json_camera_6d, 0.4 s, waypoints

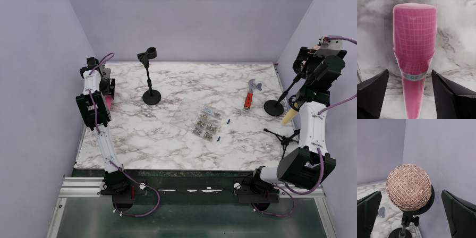R 536 -248 767, 36 -83 42, 91 23 -34, 85. L -409 -127 1121, -3 22 98, 100 -2 4, 61. Camera 936, 1 -51 -86
{"right": {"position": [0.536, -0.248, 0.767], "rotation": [-0.190, -0.503, -0.843, 0.912, 0.228, -0.342], "gripper": 0.085}, "left": {"position": [-0.409, -0.127, 1.121], "rotation": [-0.023, -0.976, 0.216, 0.999, -0.015, 0.037], "gripper": 0.061}}

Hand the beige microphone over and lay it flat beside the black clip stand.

{"right": {"position": [0.536, -0.256, 0.755], "rotation": [-0.199, -0.479, -0.855, 0.907, 0.241, -0.346], "gripper": 0.075}, "left": {"position": [-0.407, -0.150, 1.100], "rotation": [-0.015, -0.982, 0.191, 0.999, -0.009, 0.033], "gripper": 0.062}}
